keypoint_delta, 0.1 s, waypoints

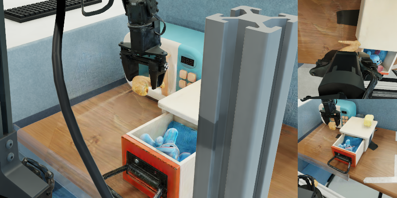R -10 265 568, 1 100 0, 79 -1 -61, 42. Camera 403, 0 47 88, 100 0 0

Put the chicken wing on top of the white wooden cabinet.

R548486504531500474464501524
